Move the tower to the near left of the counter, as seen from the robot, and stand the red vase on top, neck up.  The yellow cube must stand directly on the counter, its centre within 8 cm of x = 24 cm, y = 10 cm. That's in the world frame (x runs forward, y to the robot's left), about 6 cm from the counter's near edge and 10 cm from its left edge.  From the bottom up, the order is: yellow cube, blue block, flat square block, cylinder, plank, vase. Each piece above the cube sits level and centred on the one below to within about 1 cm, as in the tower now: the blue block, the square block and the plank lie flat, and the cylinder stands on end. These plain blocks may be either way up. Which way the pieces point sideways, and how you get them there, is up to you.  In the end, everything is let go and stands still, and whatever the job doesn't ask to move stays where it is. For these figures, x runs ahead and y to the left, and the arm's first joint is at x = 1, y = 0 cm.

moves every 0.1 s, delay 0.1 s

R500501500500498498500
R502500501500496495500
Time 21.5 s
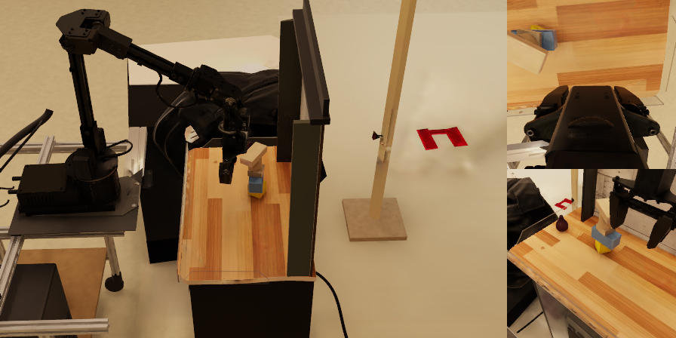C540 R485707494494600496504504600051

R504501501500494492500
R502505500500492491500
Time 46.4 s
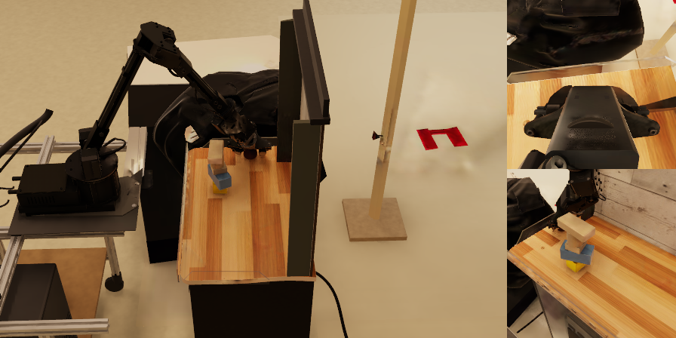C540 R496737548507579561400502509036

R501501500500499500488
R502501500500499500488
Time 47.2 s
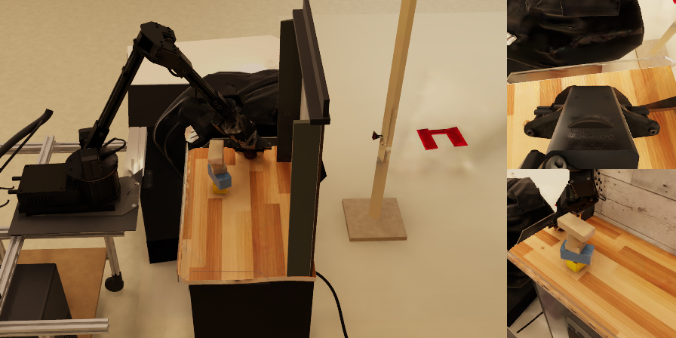C540 R496737548507580560400502509031

R493490499500499502500
R495488499
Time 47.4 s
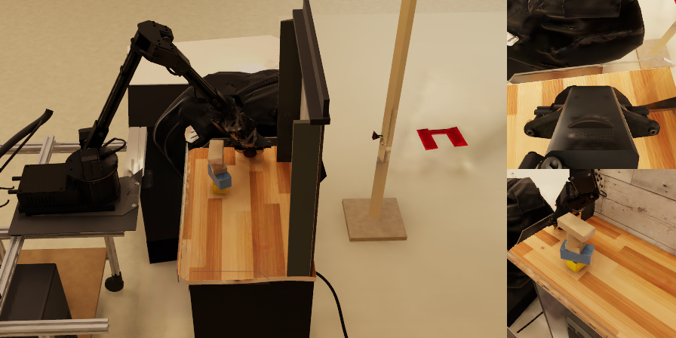C540 R496734548507580560400502509031

R499486500
R499489501
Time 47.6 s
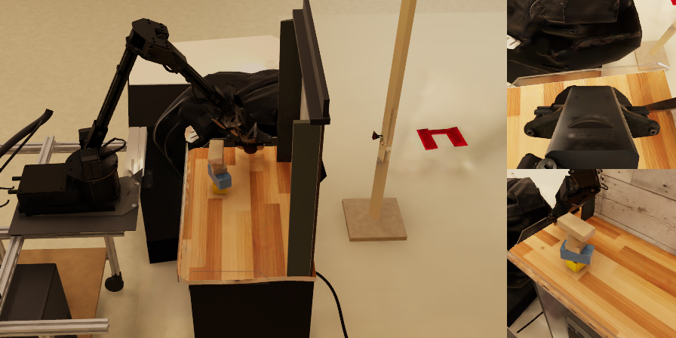C540 R496732548507579560400502509031

R499493500
R499497500
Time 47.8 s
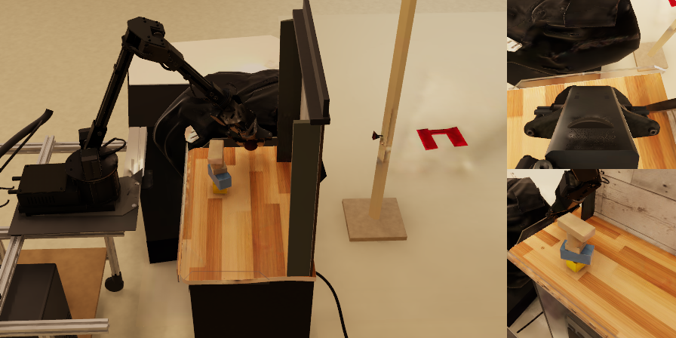C540 R496730548507579560400503509031

R498499500
hold
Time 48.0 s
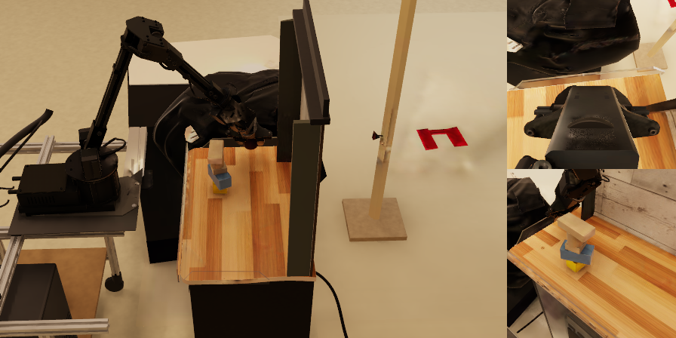C540 R496730548507579560400503509031

hold
R500495497
R501491494500500501500
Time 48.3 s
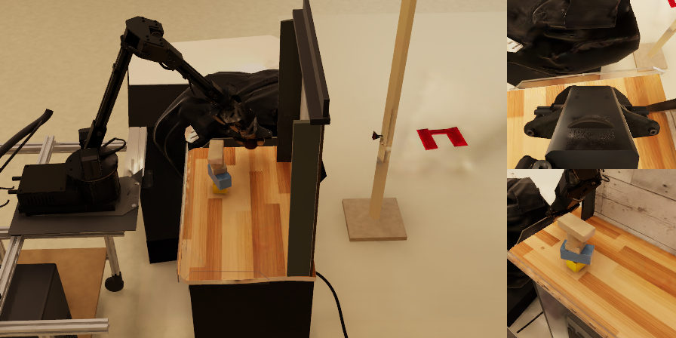C540 R496730548507579560400502508031

R501481492
R500474491
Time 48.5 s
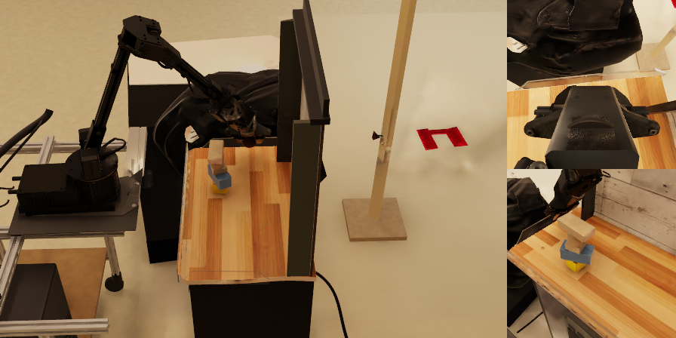C540 R495726548505580560400501507031

R498465487500502499500
R496461482
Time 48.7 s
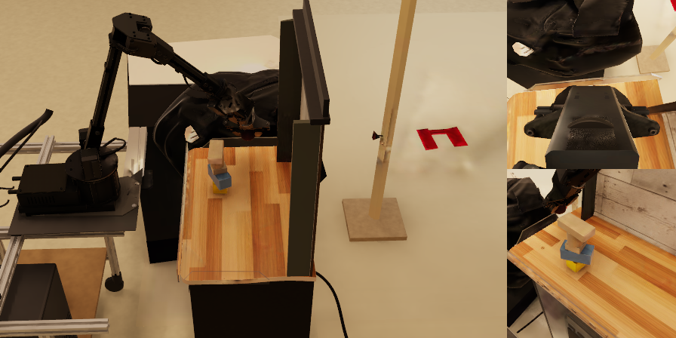C540 R494720546505580560400500507031

R493461475
R490463470500503498500
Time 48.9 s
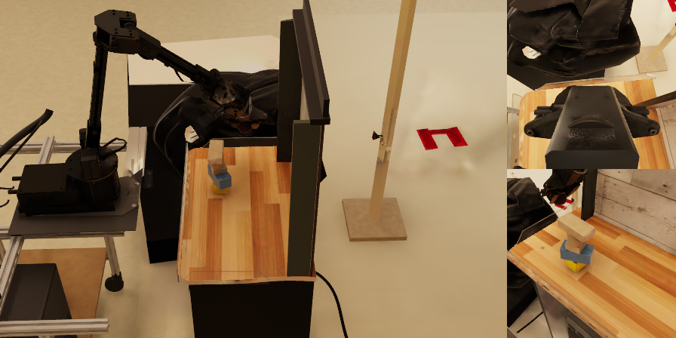C540 R492712543505579561400501507031

R488471467500503498500
R487478467
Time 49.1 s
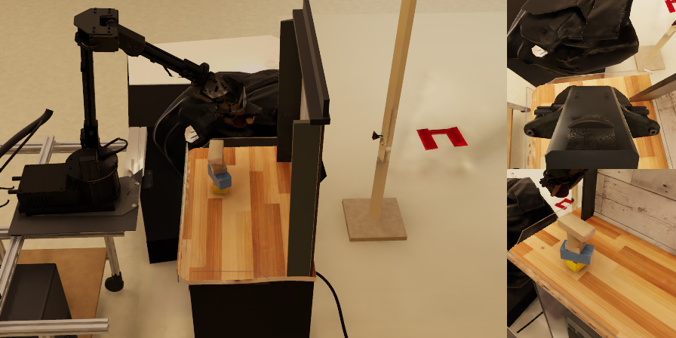C540 R490707539506579561400501508031

R490486473
R489492472499503499500
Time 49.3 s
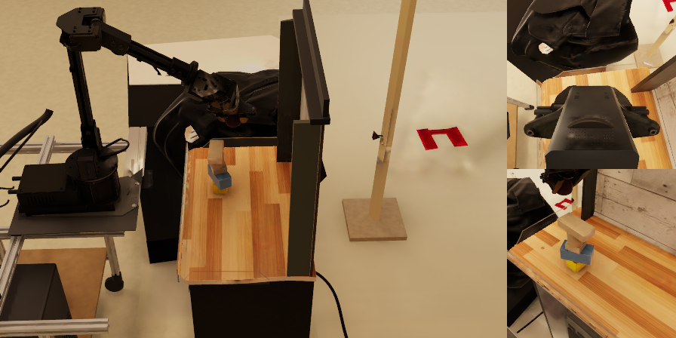C540 R486702532507579561401501510031

R486496472
R489497476
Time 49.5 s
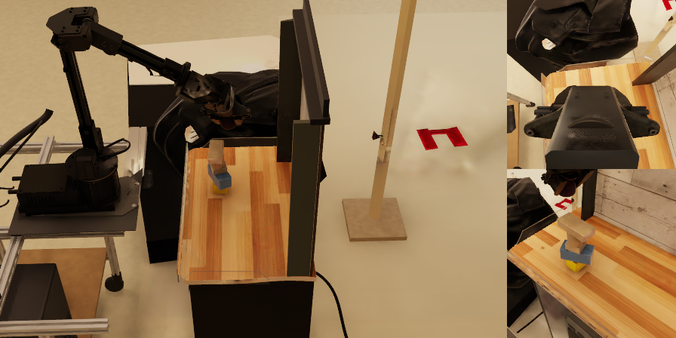C540 R484702529507580560401502510031

R491501480500503500500
R491505482
